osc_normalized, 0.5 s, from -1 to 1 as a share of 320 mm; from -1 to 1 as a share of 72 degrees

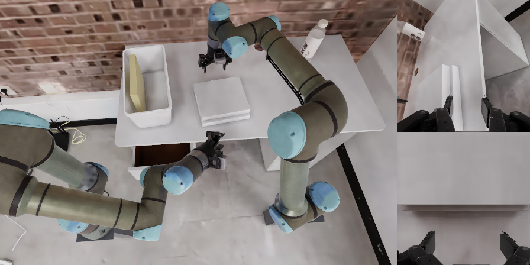R 603 -112 76, 5 1 -100, -11 99 0, 88. L 220 -94 105, 63 -53 -57, -66 2 -75, 43. Camera -146 10 914, 45 -3 -89, -7 -100 -1

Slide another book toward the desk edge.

[0.000, 0.000, 0.000, 0.000, 0.000, 0.000, -1.00, -0.012, -0.003, -0.003, 0.002, -0.009, -0.011, 0.01]
